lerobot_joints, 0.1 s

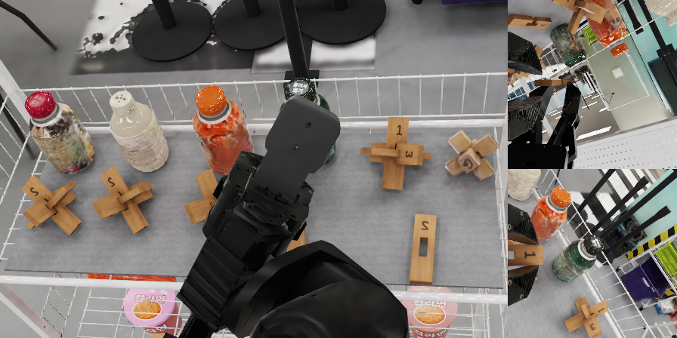R joints -19 -19 40 -104 -78 13 -64, 568 -50 138, 78 7 -62, -27 -86 -44, 24. L joints -15 21 -80 -85 95 -57 -6, 481 -20 125, 93 -35 10, -24 -38 89, 27. Camera 151 -202 733, 56 24 -79, 14 -97 -19
{"right_j1.pos": -19.0, "right_j2.pos": -18.5, "right_j3.pos": 39.8, "right_j4.pos": -103.8, "right_j5.pos": -78.1, "right_j6.pos": 12.7, "right_j7.pos": -64.1, "right_grip.pos": 26, "left_j1.pos": -15.1, "left_j2.pos": 21.2, "left_j3.pos": -79.5, "left_j4.pos": -85.1, "left_j5.pos": 94.7, "left_j6.pos": -57.2, "left_j7.pos": -6.0, "left_grip.pos": 29}

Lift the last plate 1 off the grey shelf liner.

{"right_j1.pos": -19.1, "right_j2.pos": -18.6, "right_j3.pos": 39.8, "right_j4.pos": -103.8, "right_j5.pos": -78.2, "right_j6.pos": 12.6, "right_j7.pos": -64.1, "right_grip.pos": 0, "left_j1.pos": -15.5, "left_j2.pos": 20.5, "left_j3.pos": -79.1, "left_j4.pos": -84.5, "left_j5.pos": 95.6, "left_j6.pos": -56.8, "left_j7.pos": -6.0, "left_grip.pos": 30}
